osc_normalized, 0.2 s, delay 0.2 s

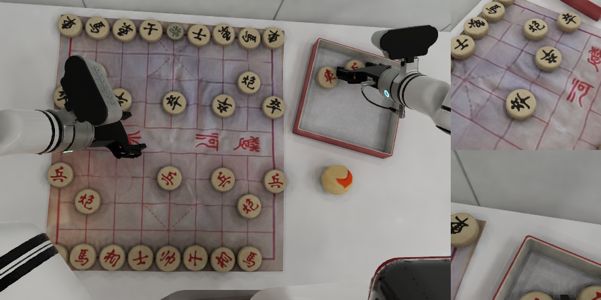R 471 -166 21, 49 9 -87, 17 -98 -1, 58. L 322 286 77, 19 -42 -88, -90 -43 1, 57. Camera 153 209 870, 17 -11 -98, -1 -99 11

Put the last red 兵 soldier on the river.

[0.001, -0.002, 0.001, 0.000, 0.000, 0.000, -0.21, 0.000, 0.000, 0.000, 0.000, 0.000, 0.000, -0.87]
